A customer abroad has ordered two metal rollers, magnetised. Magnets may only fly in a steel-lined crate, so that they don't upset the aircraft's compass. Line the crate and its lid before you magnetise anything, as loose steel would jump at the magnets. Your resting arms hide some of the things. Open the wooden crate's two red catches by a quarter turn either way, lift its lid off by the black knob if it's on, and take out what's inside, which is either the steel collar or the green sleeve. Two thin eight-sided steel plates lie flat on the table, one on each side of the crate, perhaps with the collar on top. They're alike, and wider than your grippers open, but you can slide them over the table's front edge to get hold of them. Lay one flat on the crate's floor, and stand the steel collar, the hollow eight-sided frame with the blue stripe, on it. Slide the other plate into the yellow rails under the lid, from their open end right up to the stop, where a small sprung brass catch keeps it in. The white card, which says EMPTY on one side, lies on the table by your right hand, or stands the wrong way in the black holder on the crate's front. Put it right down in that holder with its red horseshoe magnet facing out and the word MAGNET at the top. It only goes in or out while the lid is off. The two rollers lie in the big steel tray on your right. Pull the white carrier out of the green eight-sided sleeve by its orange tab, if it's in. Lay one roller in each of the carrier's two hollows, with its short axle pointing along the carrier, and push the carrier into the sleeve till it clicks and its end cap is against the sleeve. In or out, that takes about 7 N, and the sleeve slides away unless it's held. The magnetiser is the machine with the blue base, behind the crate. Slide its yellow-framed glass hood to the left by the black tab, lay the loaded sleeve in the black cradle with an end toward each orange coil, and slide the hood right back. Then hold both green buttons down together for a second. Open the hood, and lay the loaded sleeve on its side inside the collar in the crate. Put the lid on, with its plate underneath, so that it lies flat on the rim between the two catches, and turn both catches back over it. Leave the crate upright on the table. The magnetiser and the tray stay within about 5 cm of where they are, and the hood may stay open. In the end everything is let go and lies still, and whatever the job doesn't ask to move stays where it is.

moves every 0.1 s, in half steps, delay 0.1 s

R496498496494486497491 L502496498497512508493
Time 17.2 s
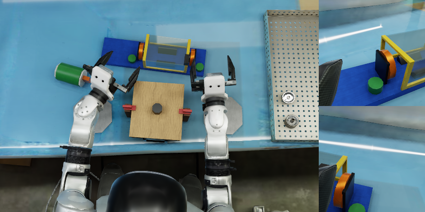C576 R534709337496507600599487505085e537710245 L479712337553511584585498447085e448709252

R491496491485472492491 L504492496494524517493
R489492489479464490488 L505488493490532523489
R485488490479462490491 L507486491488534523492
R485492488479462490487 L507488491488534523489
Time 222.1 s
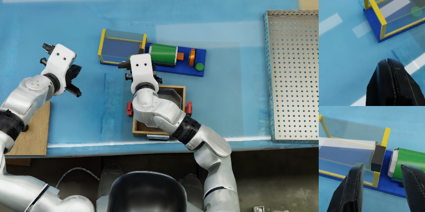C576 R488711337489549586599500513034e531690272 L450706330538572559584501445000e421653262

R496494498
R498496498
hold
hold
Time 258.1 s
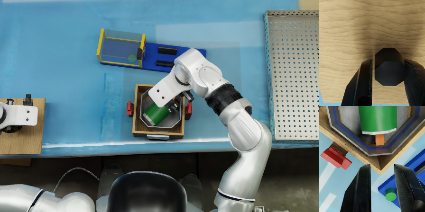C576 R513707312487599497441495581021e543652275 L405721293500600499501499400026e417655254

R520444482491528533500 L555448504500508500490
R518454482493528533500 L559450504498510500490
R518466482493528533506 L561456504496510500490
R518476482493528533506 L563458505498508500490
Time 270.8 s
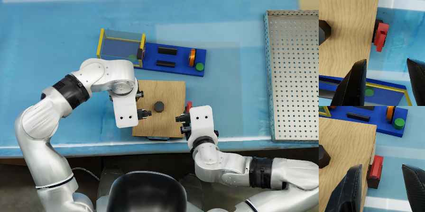C576 R521706300488560579599501514037e570661255 L479704304498600496401498489037e446648281

R496496496e504510496 L504498500
R492494497
R490492497502494500500
R492496497502494500500
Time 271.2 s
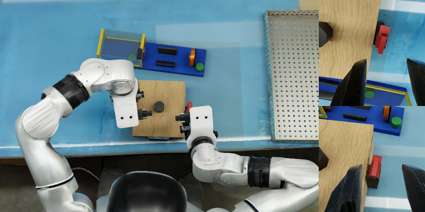C576 R521706300490560579599501511037e569663255 L479704304499600495401498488037e446648281

R494498497
R496498498
hold
hold
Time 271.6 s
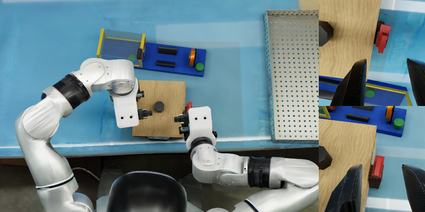C576 R521705300489560579599501513037e569663256 L480704304499600496401498488037e446648281

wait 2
R499516508500500500493 L500520498500500500493
R499530512500500500493 L500536498500500500493
R502532516 L496540498
R504528516502502500493 L496536500500500502493
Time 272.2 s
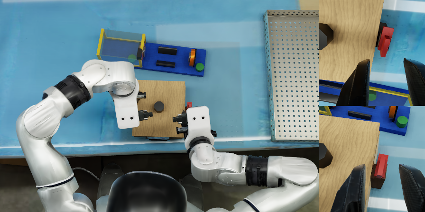C576 R520709301488560579599501514030e569665257 L480708304500600495401499489031e446649281

R503522514500502500493 L496532500500500502493
R503520512 L496530498
R503518510 L496526498
R503518508 L498522498
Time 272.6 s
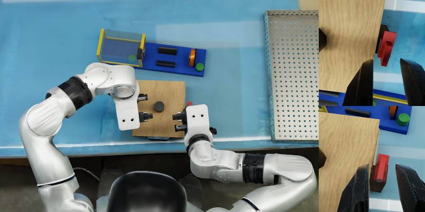C576 R520713303488560579599501514024e568667258 L480712304500600496401499488024e446651282

R503514508 L498520498
R503510506 L496514498
R502506504 L496510498
R502504502500500500482 L496508498500500500482
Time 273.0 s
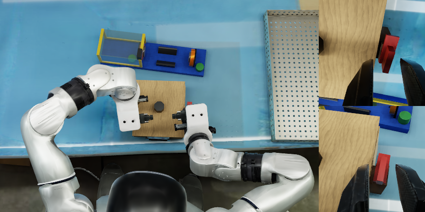C576 R520714303488560579599501514024e568668258 L480714304500600496401499489024e447652282

R502504502500500500482 L496506498500500500482
R502502500500502500492 L496506498500500502493
L496504498
L496504498
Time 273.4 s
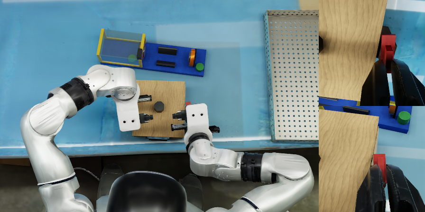C576 R520714304489560579599501514006e568669258 L480714304500600496401499489006e447652282

L496504496
R500502500500498500506 L498504496498500500507
L498504496498498498500
R500502500500484498500 L498504498493486495500
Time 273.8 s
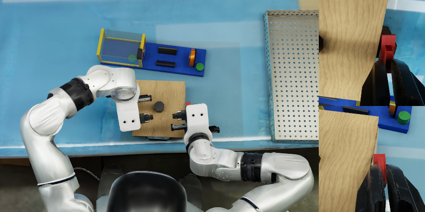C576 R520714304488559580599501514006e568668257 L480714304500600496401500488006e446652282

R500502500498472498500 L498504498489474491500
R498502498498462496500 L500504498487462487500
R498504498498460496500 L500504496485458488500
R498504498498458496500 L500502496485458488500
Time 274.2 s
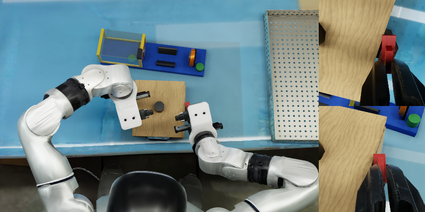C576 R520714303476560576596501530006e570665254 L480714304507599492404504474006e444653282

R498504498496458496500 L500502496485458488500
R498504498495458494500 L502502498484460486500
R500504498496458496500 L502502498484460486500
R500504498498458496500 L502502498486458485500
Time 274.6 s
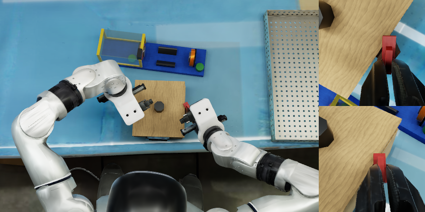C576 R520714303458562567585500552006e572660251 L481714304518598487414509450007e441654281

R500504498498458496500 L502502498487458487500
R500504498498458496500 L502502498485458488500
R502504498496458496500 L502502498484460486500
R502502498496460496500 L502500498484460486500
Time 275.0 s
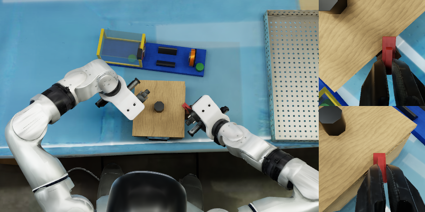C576 R520714303442563551566500575006e572659250 L481715304530594486432511427007e438654279

R502502498495460494500e497510508 L502500498484460486500
R502502498496460496500e497512510 L502500500484458486500
R502502498498460496500 L502500500486458485500
R502502498498460496500 L502500500486458485500
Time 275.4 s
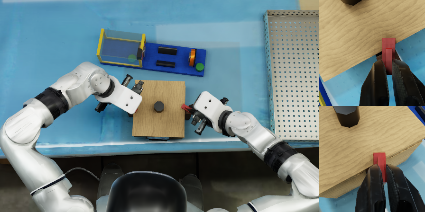C576 R520715303432565535546501589006e571660252 L481715304542590487453510412007e434655277

R504502498496460496500 L502500500484460486500e478514486
R504502498496458496500 L502500500484460486500e478514486
R504502498496458496500 L502498502487460487500
R504502498496460496500 L500498502487458487500
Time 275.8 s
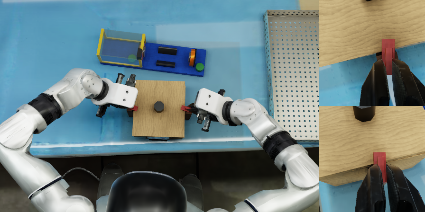C576 R520715302426566515521501598006e568662257 L481715304552585492477505403006e431657274

R504500498496460496500 L500498502486458485500
R504500498496476498500 L502498500491474491500
R504500500498490498500 L502498500496488496500
hold
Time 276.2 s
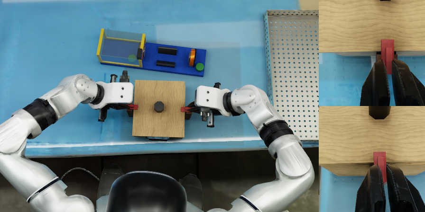C576 R520715302426567502504502600006e566664261 L482715304557582497494500400006e429657273

hold
hold
R502500498496500500524 L500498502500498498524
R502500498496500500524 L500498502500498498524
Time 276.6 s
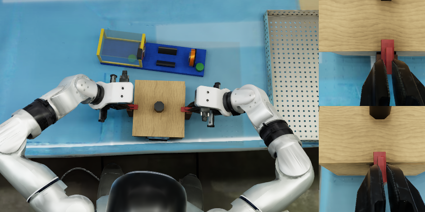C576 R520715301426567500503504600015e566664261 L481715304557582497495500400016e429657273

R501498506500502502514 L502496502502500498514
R499494508 L504496502
R499494506 L502498502
R498494504
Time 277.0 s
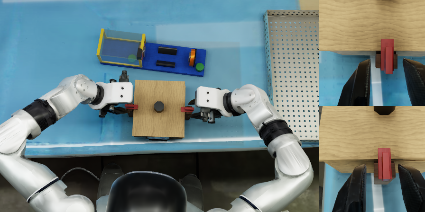C576 R520716301426568499503504600029e566664261 L481715304558582497495500400030e429657273

R500496502
R500496502
hold
R500496502 L500498500
R500496502
R508470501502502500500 L490470501
R514444501 L480442504500498500500
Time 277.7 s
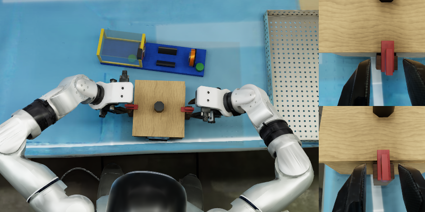C576 R521714302426567500504504600029e566663260 L482714304558581497495500400030e428656272

R526444501500510498509 L463438516499488494513
R532458503496518498509 L452452523499478488513
R545474507496528498515 L441464532500470482514
R547480509496530498511 L439470537500468480508
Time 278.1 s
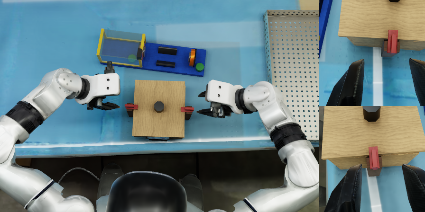C576 R526705303427568508513502599040e568658257 L474705307561579504504501400044e425653268

R533490507498522498506 L461480526501478486500
R527490507498520498500 L465482526501482488500
R527492507498518496500 L464484524501482488500
R529492509498520496500 L460484524501480488500
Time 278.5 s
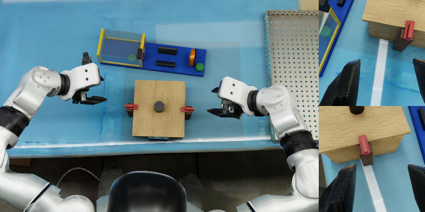C576 R533703304430569518527503596048e570656252 L466701312566574513518501402049e422653264

R525496505498516498500 L470486519501484490500
R523496504498514498500 L483490512501490492500
R521496504498512498500 L493494507500494496500
R519496504498512498500 L498496502
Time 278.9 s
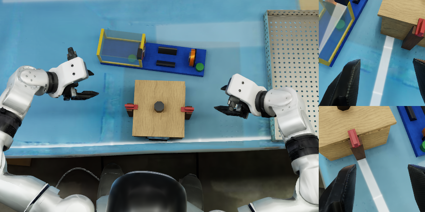C576 R538701306433570524537503593048e571655250 L462700315568571519526501404049e421654262

R517498504498512498500
R517498504500510498500
R514498503498510498500
R514498503498510498500
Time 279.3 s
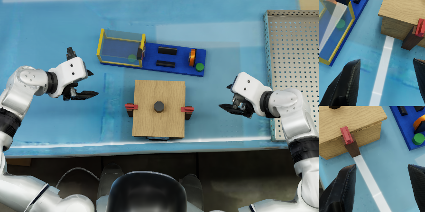C576 R541700307436571529543503590048e571654249 L461700315568571519527500404049e421654262

R510498501498506500500
R504502500
hold
hold
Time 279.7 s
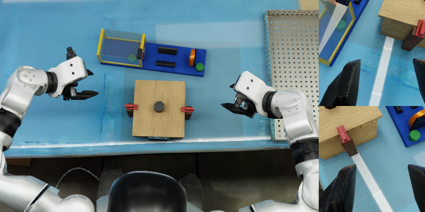C576 R542700307437571531546503589048e572654248 L462699315568571519528500404049e421654262

hold
hold
hold
hold
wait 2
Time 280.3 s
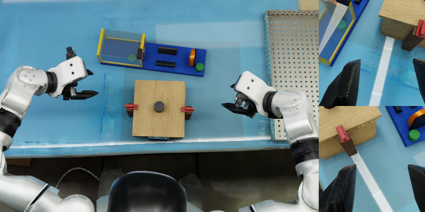C576 R542700307437571531547503588048e572654248 L461699315568571520528500404049e421654262

hold
hold
hold
hold
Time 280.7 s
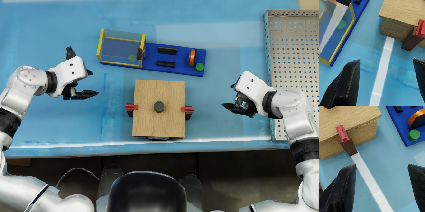C576 R542700307437571531547503588048e572654248 L461699315568571520528500404049e421654262

hold
hold
hold
hold
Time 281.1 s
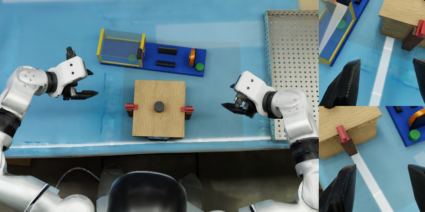C576 R542700307437571531547503588048e572654248 L461699315568571520528500404049e421654262

hold
hold
hold
hold
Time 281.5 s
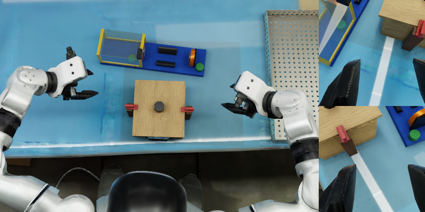C576 R542700307437571531546503588048e572654248 L461699315568571520528500404049e421654262

done
